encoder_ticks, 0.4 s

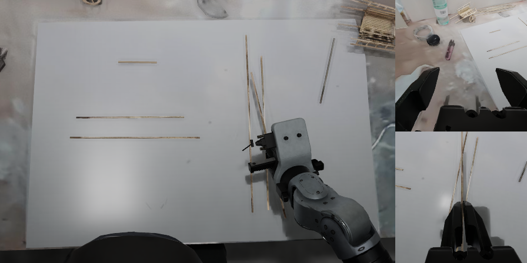R joints -3 -66 3 -32 80 47 -20, 240 -206 56, 59 15 -79, 24 -97 -1, 2. L joints 14 38 75 -51 -14 77 -84, 156 281 181, 77 -30 -57, -34 -94 3, 82. Camera 143 13 848, 14 -12 -98, 2 -99 12
2016,1303,2080,1689,2954,2584,1822,2,2207,2477,2906,1467,1886,2925,1087,82

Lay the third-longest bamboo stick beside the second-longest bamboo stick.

1979,1387,2138,1841,2882,2530,1818,0,2207,2477,2906,1467,1886,2925,1087,82
